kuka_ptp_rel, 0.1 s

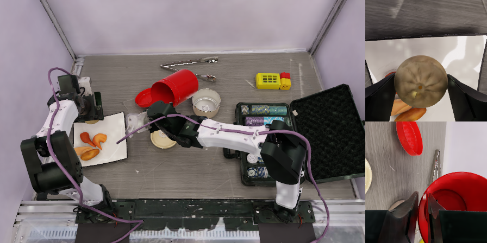R joints 63 108 81 -5 25 -58, 323 111 181, 72 50 -49, 55 1 83, 11. L joints 15 88 60 -32 4 6, 340 387 93, 50 6 -86, 13 -99 0, 64. Camera -178 8 943, 50 3 -86, 0 -100 -3

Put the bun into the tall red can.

R: GRIP(0.0)
L: PTP_REL {A1 -2.04, A2 -1.77, A3 2.06, A4 -1.29, A5 0.80, A6 -2.98}
L: GRIP(58.9)
